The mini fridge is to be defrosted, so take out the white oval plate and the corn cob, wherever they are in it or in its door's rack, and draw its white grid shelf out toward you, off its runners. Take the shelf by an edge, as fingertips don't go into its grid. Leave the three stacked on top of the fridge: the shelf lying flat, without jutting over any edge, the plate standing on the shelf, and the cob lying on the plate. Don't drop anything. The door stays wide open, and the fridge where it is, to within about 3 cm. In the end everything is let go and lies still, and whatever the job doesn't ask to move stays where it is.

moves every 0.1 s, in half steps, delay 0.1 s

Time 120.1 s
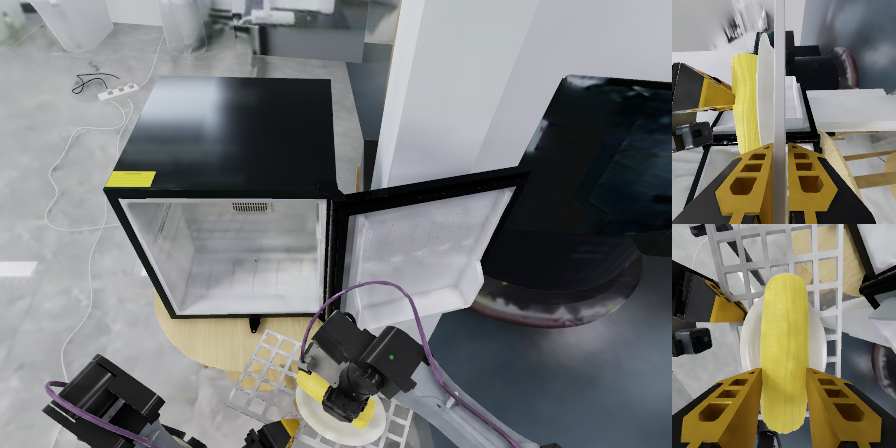C549 R509695314478597512548500588037 L492712307578502562497600500008

R502504500
R504504499
R504504499
R504502499
hold
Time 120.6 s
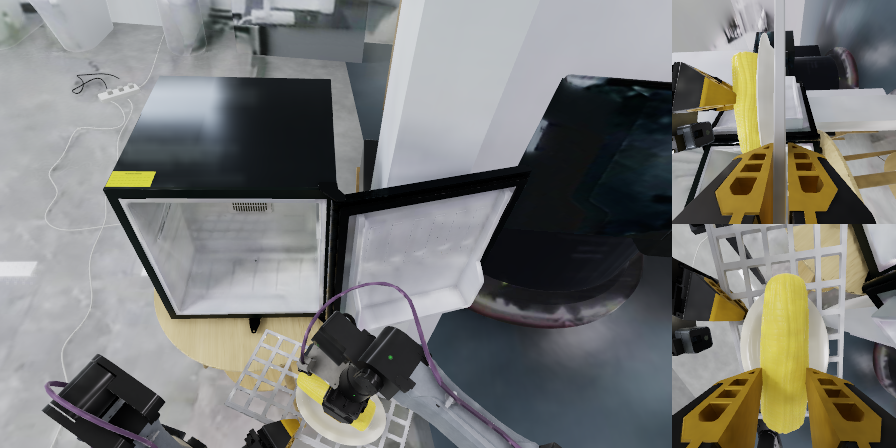C549 R510696314479597511548500588037 L492712307578502562497600501008

hold
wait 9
R504502497
R509506492
R510510490
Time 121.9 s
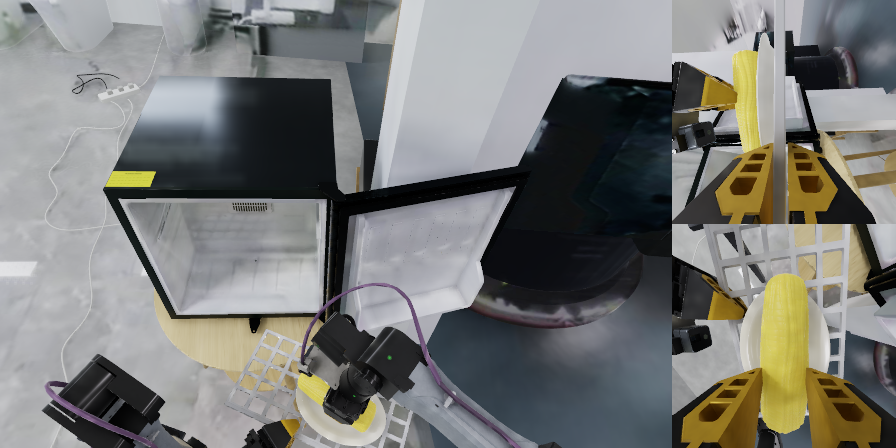C549 R511699313482598509548501588037 L492712307578502562496600501008

R505502493505500505490
R498496498508500509490
R492498502507498507490
R491502504507498507490
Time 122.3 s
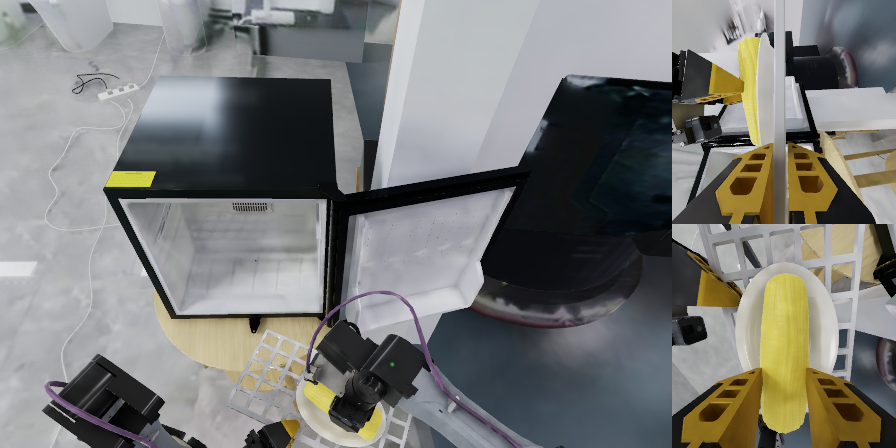C549 R513700311482598509549501587037 L492712307579503562495600502008

R489506504505498505490
R491502504505498505490 L500496500
R491498504505498505490 L500492500495498495492
R491496504505498503524 L502492500495500495492
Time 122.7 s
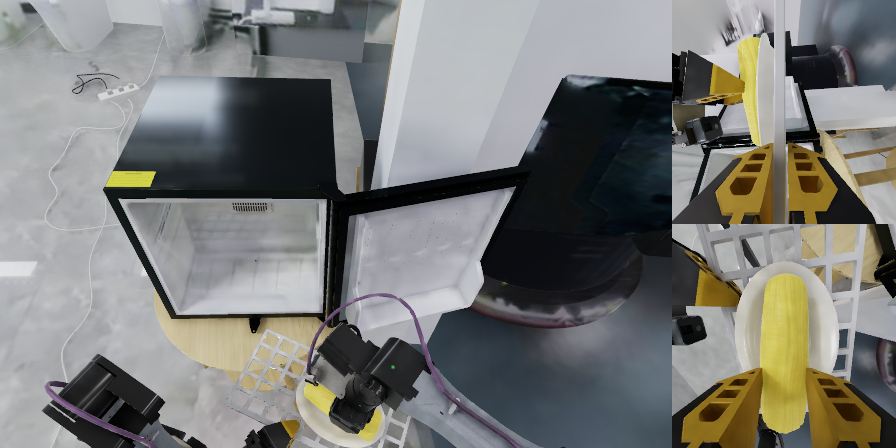C549 R513702311481598510549501587037 L492713307579504562493600503008

R491496504505498503524 L502492500495500495492
R491496504505498503522 L502492500494500493492
R491496504 L502492500497500495492
R493496504 L502492500
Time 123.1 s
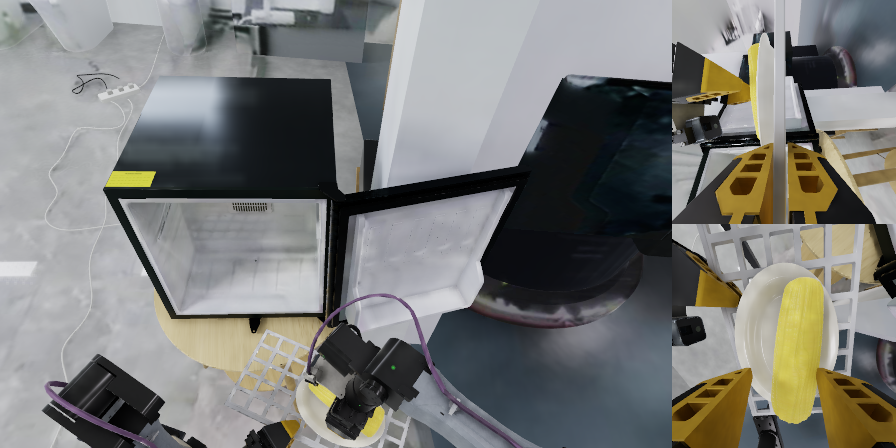C549 R513701312480598510549501587060 L492713307579504562494600501008

R494498501 L502492500
R496498501 L502492500
R498476500 L502494500
R500456500 L502494500
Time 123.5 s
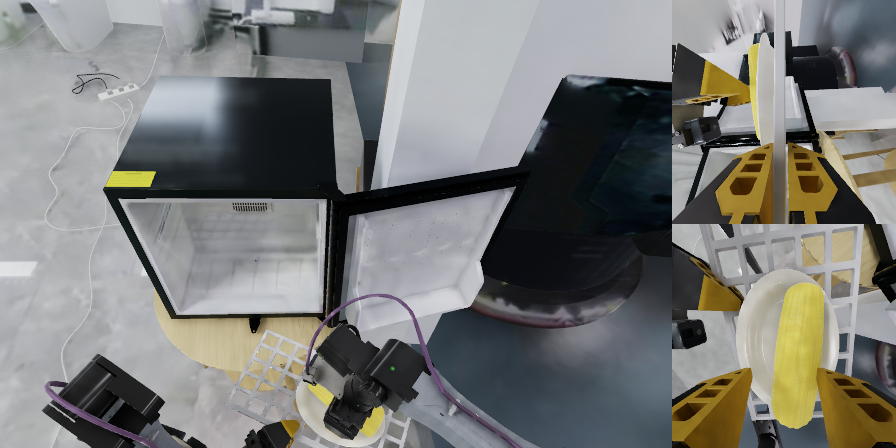C549 R512701312479597511548500588060 L492713307579503562495600501008

R504436499 L502494500
R511430496
R542456485494500493500
R571480478489502488500
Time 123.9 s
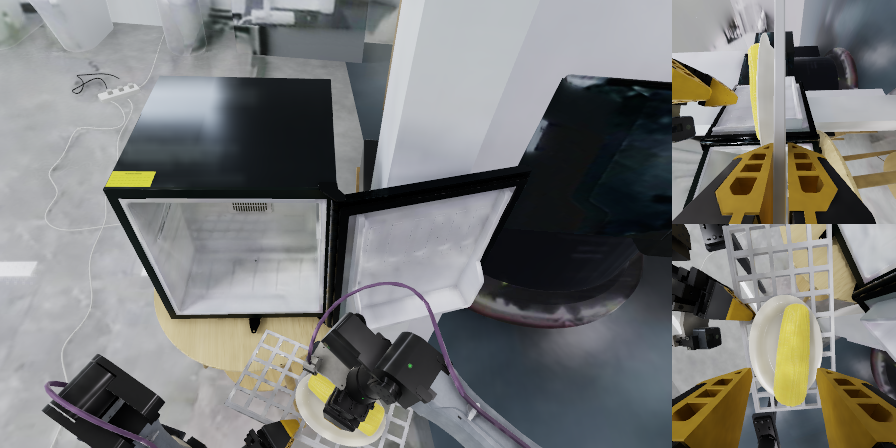C549 R511687312472595517548499588060 L492712307579503562497600500008

R605496477491510487505
R634484475496516493505
R657476479504528501510
R660474484509534506507
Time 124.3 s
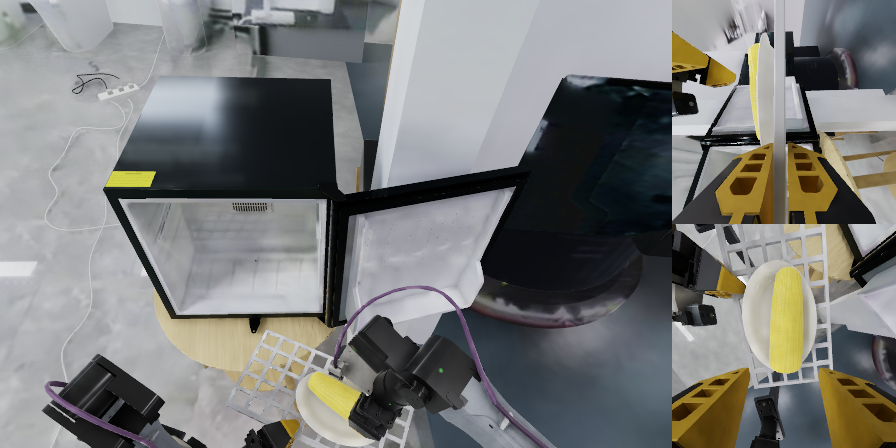C549 R528686308477596516555499584068 L492712307579502562497600500008

R660484486511540506511
R652488496514542507507
R641492502514540507510
R635492503514538507506
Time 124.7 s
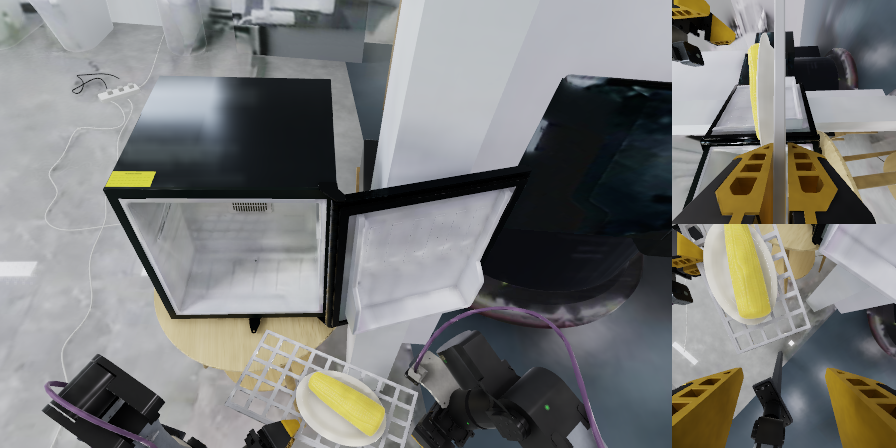C549 R556683304478593528574498567081 L492712307579502562497600500008

R615492501511530506508
R598494501509522506505
R571498498506512507505
R556502497503508505500
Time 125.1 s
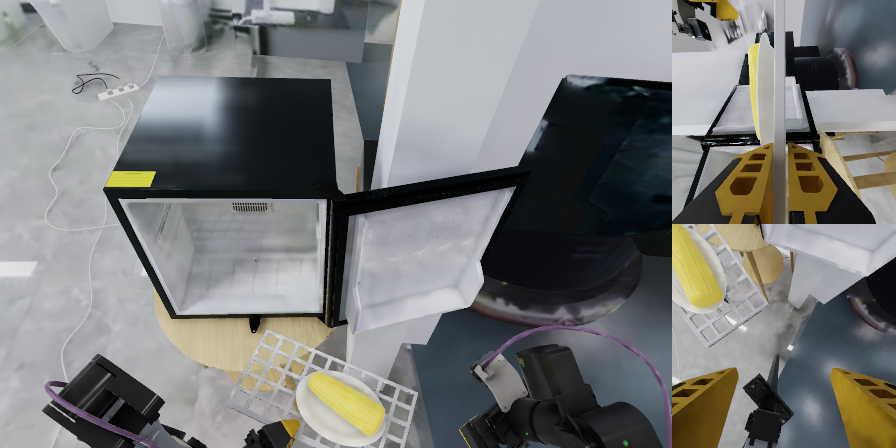C549 R576681304483590539587495550090 L492712307579502562497600500008

R532502498
R518502498499498506500
R506502499499496504500
R500504498497496505500
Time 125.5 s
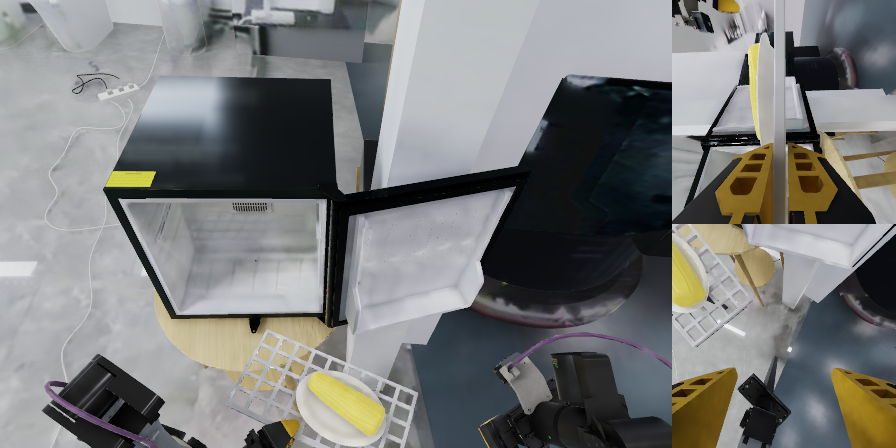C549 R581680304483589542588495547091 L492712307579502562497600500008

R496504499497494505500
R496504499497496505500
R498504498496496503500
R498504500
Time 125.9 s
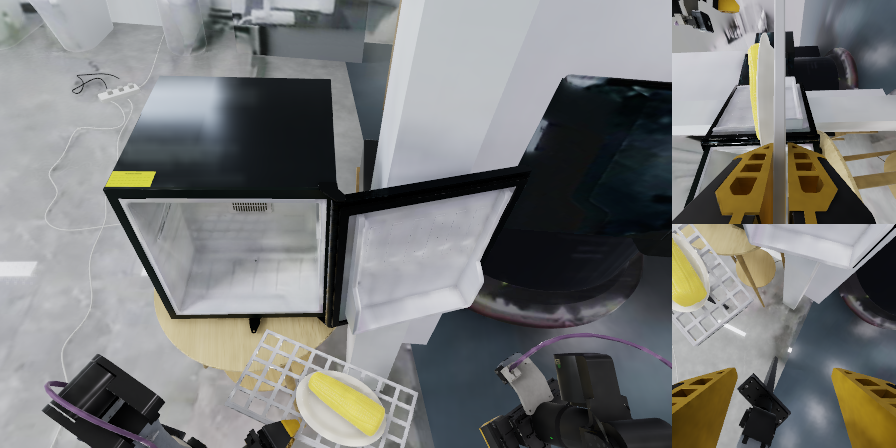C549 R581680304482589542588495548091 L492712307579502562497600500008

hold
R498504500
R498504500
R500504500
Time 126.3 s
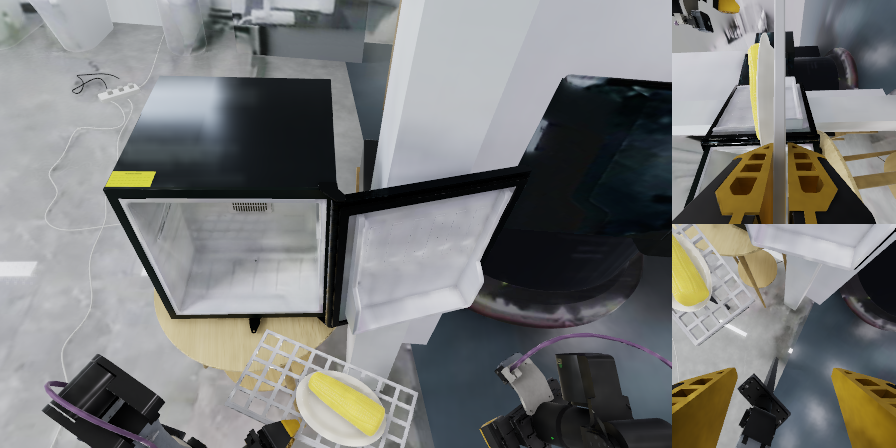C549 R581680304481589541587496549091 L492712307579502562497600500008

hold
hold
hold
hold
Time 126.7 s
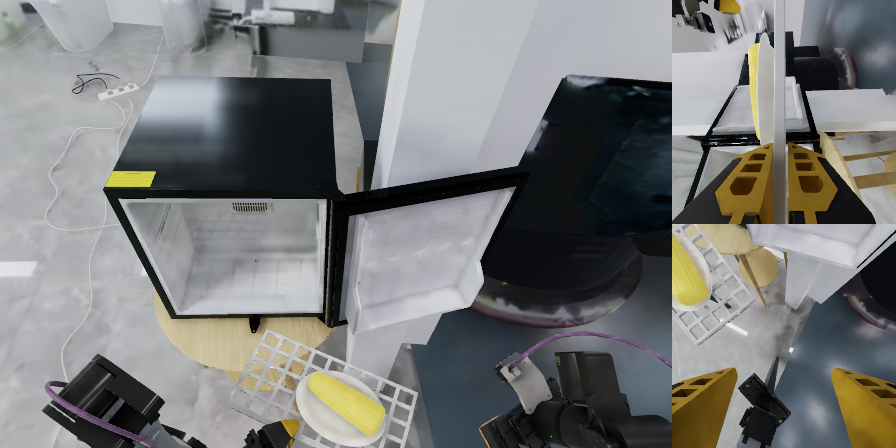C549 R581681304481590540587497549091 L492712307579502562497600500008

hold
hold
hold
L496492503
L493482506500498500492
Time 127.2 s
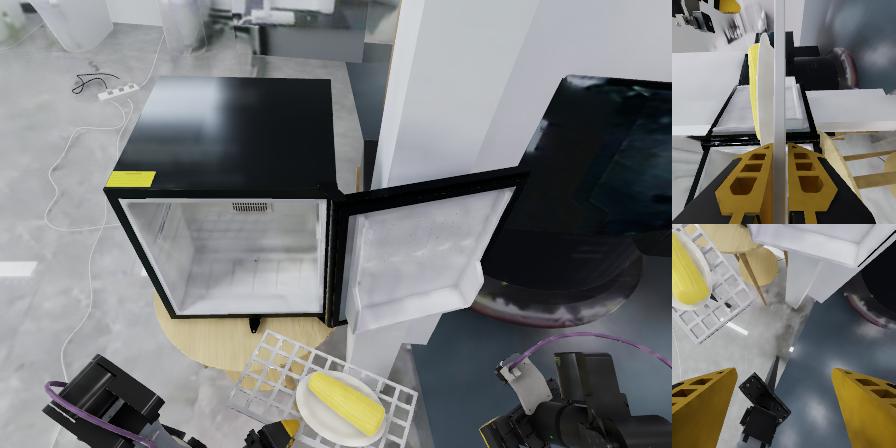C549 R581681304481590540587497549091 L492712307579503562496600501008

L484458509500494500492
L476440515500492502492
L466418521501488504492
L460406526503486505492
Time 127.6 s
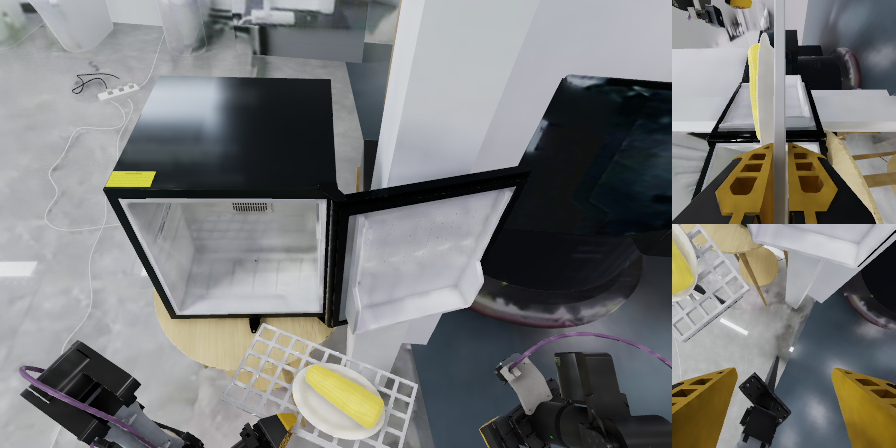C549 R581681304481590540587497549091 L489700309578501563500600498008

L458404527504486509492
L458410525507486515492
L458416523510488518492
L459420520510490520492
